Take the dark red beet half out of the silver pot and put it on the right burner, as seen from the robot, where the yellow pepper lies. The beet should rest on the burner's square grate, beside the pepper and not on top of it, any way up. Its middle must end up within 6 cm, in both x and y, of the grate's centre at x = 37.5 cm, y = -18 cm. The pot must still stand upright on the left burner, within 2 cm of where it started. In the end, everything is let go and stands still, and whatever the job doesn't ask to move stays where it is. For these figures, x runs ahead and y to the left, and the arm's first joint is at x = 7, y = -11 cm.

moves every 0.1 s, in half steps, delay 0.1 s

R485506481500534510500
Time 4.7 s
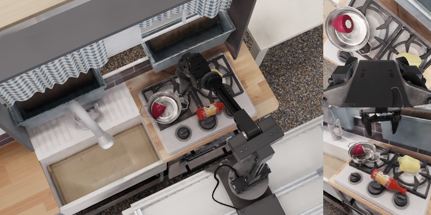C574 R514826359494600501453498412056

R466516460499568520500
R467514458496578526500
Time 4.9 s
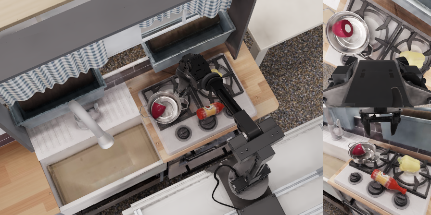C574 R513827356489599504432495427056

R467510464495578528500
R471510469491580527500
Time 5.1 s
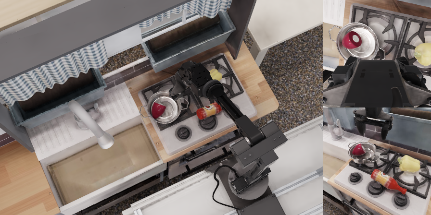C574 R510828353481598507414486451056

R471512469487578528500
R470518471485578532500
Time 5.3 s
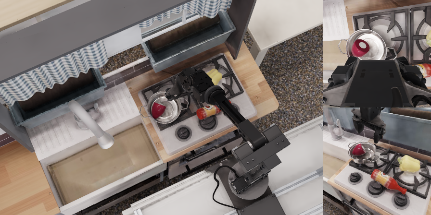C574 R507830351473596510405475480056

R470524473480578533500
R475536482484556524500
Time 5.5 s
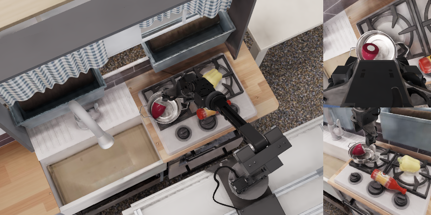C574 R504831349464592514408462511056

R478548488487536516500
R483542491491518507500
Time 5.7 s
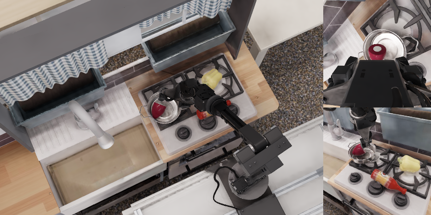C574 R501834349458589517414455525056

R491536492494504499500
R493520495
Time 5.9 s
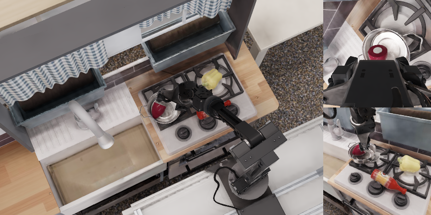C574 R501837349459590516415456528056

R495512493
R497508493
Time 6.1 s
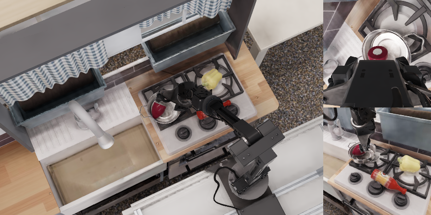C574 R500837349458590516415455528056

R497508493
R497508493
R497506493
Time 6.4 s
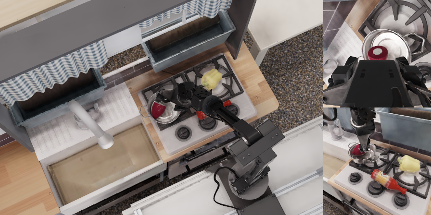C574 R500838349458589516415455528056

R499506494
R500504498
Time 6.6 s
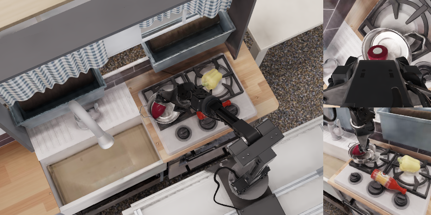C574 R500838349459590516415456528056

hold
hold
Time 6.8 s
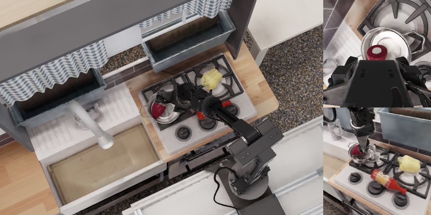C574 R500838349459590516415456528056

hold
R489512506500498500500
R477524514500496498500
R479532515
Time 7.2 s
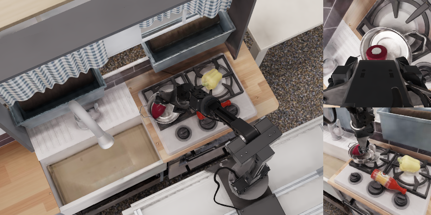C574 R499842348460591514414458528056

R480528513
R484522510
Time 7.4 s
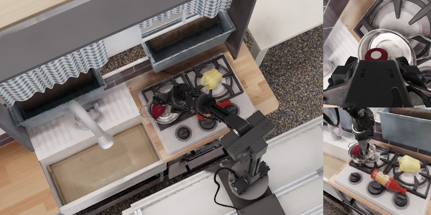C574 R497844349460591514414458528056

R486518510
R488512510
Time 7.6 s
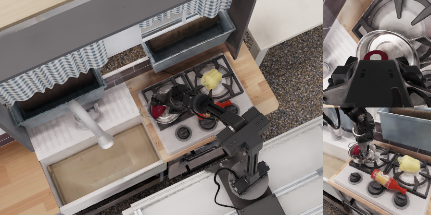C574 R496847350460591513414458528056

R490508509
R493502507502500502460
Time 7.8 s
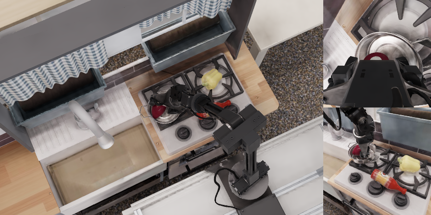C574 R496848350460591513414458528056

R495498505502500502460
R495494507502500502460
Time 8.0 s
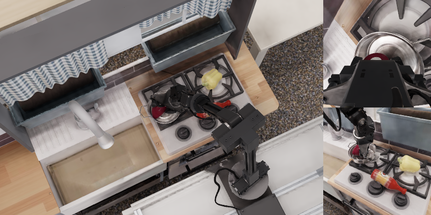C574 R495849350460591513414458527038

R497496508502500502462
R497496508502500500462
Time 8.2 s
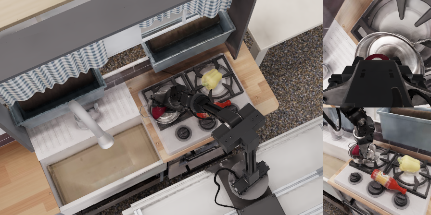C574 R495849350459590513414457527038

R497494508502502500462
R502480512
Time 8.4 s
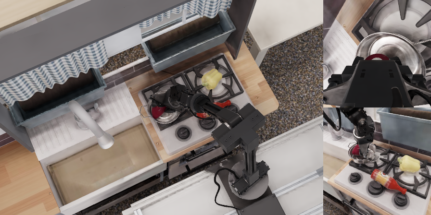C574 R495849350459590514414457527038

R508466513
R506454511
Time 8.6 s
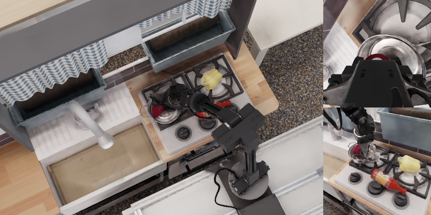C574 R495848351461591513413459527038

R506442511
R503436507
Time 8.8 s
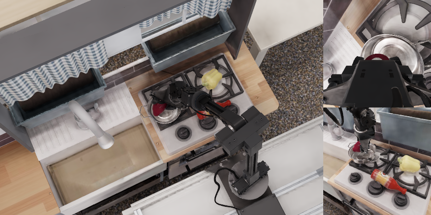C574 R496843351460591513413458527038

R501432504
R502456502
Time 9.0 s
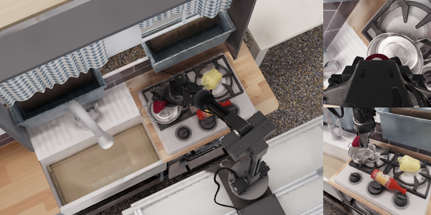C574 R496837351460591513413458527038

R501480504
R504494501
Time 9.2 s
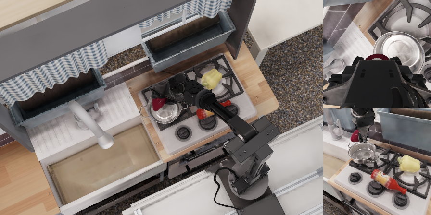C574 R495835352459590514414457526038

R504494501
R504494501
R506494501
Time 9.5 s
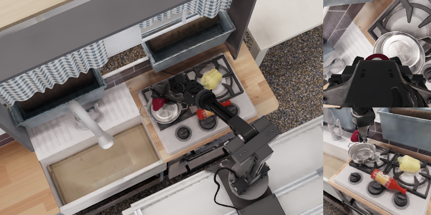C574 R496835352460590514414457526038

R504494503
R502496502
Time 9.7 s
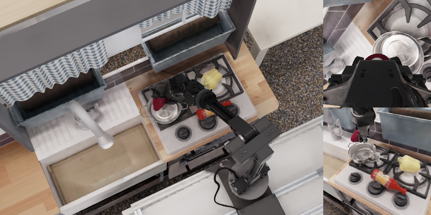C574 R496834352460590514414457527038

hold
hold
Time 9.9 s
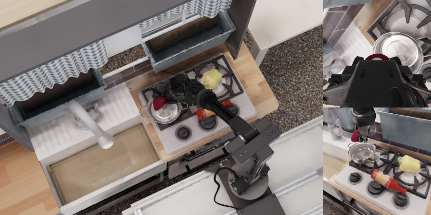C574 R496834352460590514414457527038

R536504504507486493490
R570508506514470486490
R598506519522452475490
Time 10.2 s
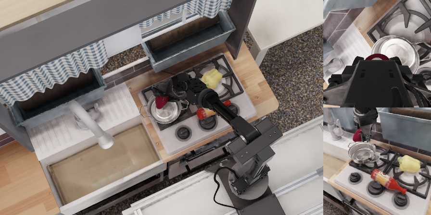C574 R502833354461591516410459514038

R610508520526436464490
R609504524525432462490
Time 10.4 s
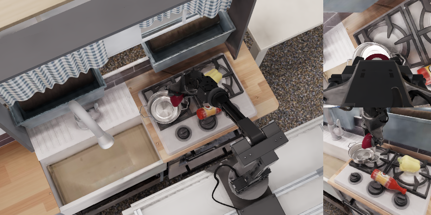C574 R513834357470594518405472486038

R604504520523432461490
R592516518516440466490
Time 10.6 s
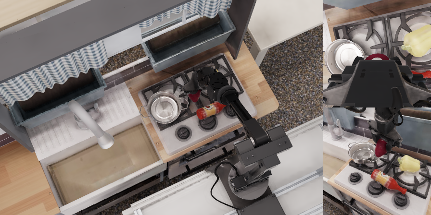C574 R523834360479596520410489459038

R584526516511446469490
R567542511506458475490
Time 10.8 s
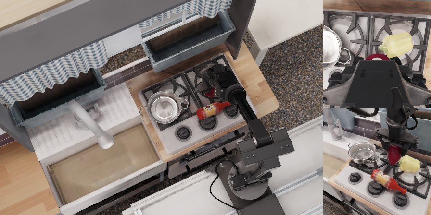C574 R532834362486597522420502439038

R550556504503470480490
R529564497500480488490
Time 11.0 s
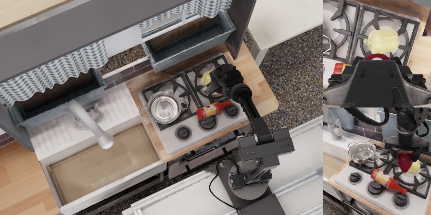C574 R536837363489597524426508433038

R515560492497490495490
R506552491496496497490
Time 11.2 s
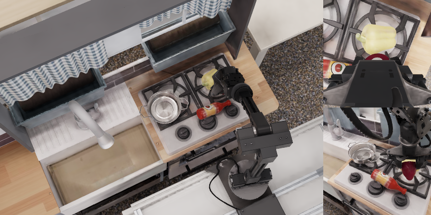C574 R539844363492597524432512428038

R502546490
R498534489
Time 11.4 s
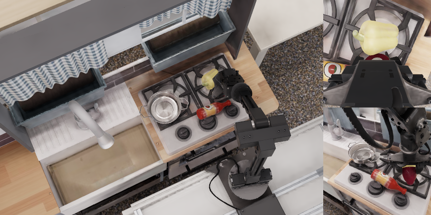C574 R539847364493597524432513428038

R497526491
R497518491
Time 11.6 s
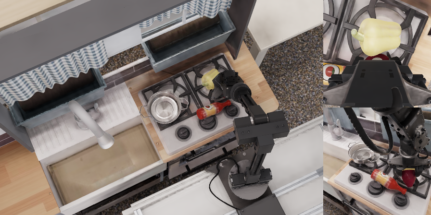C574 R540849363493597524431513428038

R499514492
R497510491
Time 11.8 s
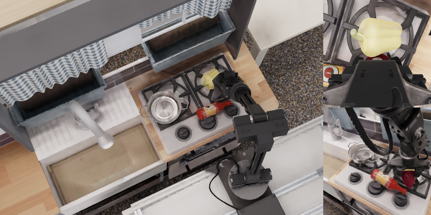C574 R540850363493597524431512428038

R497510491
R497510491
R499510492
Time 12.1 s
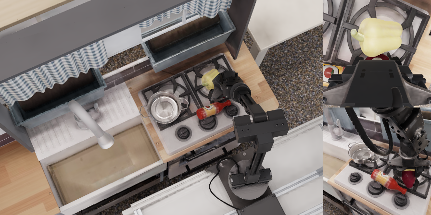C574 R540850363493597523431512428038

R499508496
R498504498
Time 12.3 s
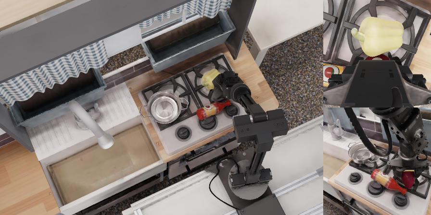C574 R539850363493597523432512428038

R501504496
R500504498
hold
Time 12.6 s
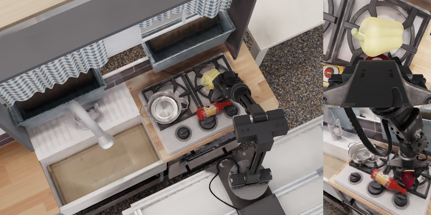C574 R539850363493597524431512428038

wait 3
R500502498498500500514
R500502498498500500510
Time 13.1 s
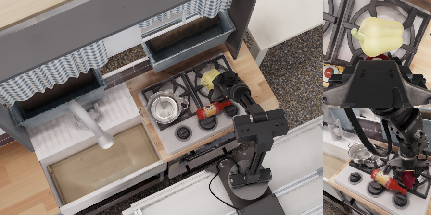C574 R539850363493597524431512428039

R500502498498500500508
R499492506
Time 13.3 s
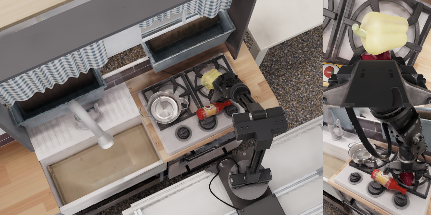C574 R540852362493598521431511428048

R499492506
R499494504
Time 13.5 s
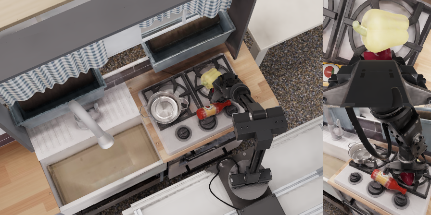C574 R540852362493598521431511428048

R500472500
R502450498
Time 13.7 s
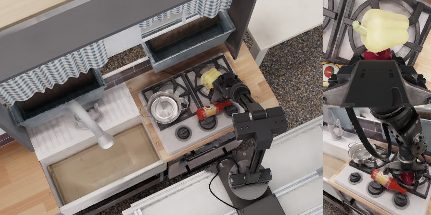C574 R540851362493598521432510428048

R501422506
R500406514
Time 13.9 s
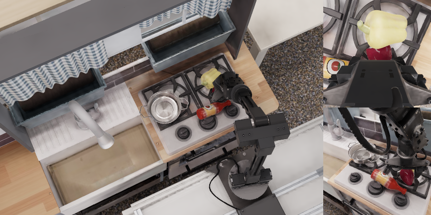C574 R539845360492598518432508427048

R501404516506500501500
R500412510
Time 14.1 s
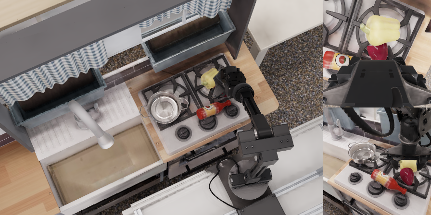C574 R539835362492598519432509427048

R501448504
R503478505
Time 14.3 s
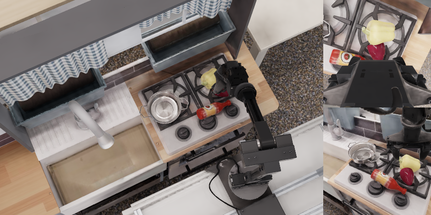C574 R539830362491597521432509427048

R504494501
R504494501
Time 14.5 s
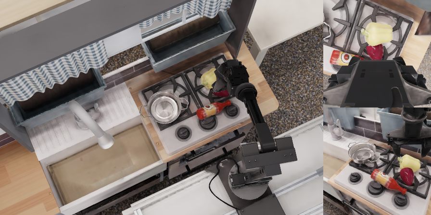C574 R539830362491597521432509427048

R504494501
R504494503
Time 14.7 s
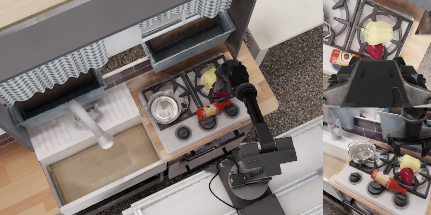C574 R539829362491597521432509427048

hold
hold
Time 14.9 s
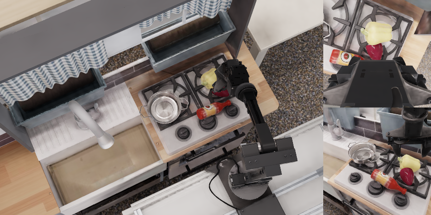C574 R539829362492597521432510427048

hold
hold
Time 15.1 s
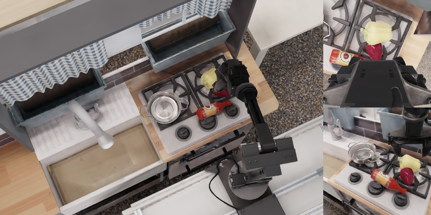C574 R539829362492597521432510427048

hold
hold
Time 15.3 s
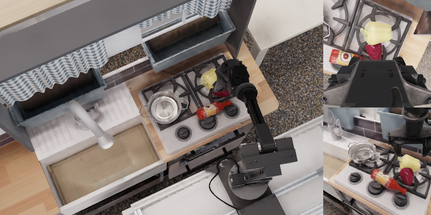C574 R539829362492597521432510427048

hold
hold
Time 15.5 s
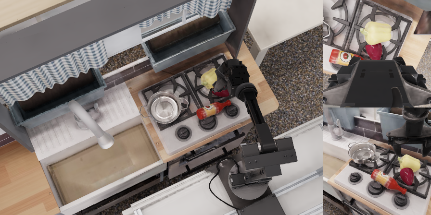C574 R539829362492597521432510427048

hold
hold
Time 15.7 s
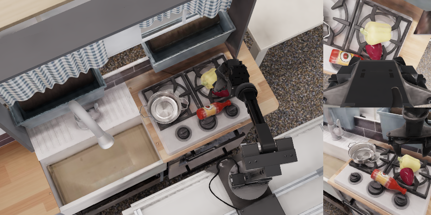C574 R539829362492597521432510427048

hold
hold
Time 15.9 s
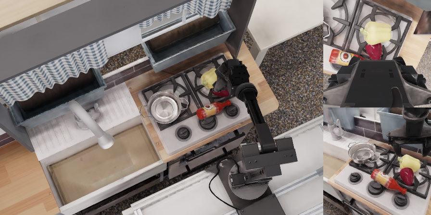C574 R539829362492597521432510427048

done
